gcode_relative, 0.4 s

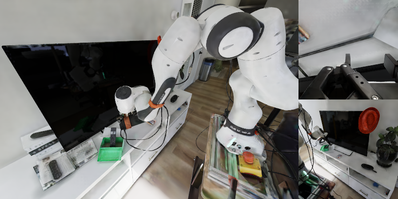R 601 172 140, 30 -32 -90, 59 81 -9, 59. Camera 199 598 678, 41 -74 -53, -86 -50 3

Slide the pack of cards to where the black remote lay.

G91 G1 X-16.0 Y-49.0 Z-19.5 A3.8 B6.1 C9.0 S68.2
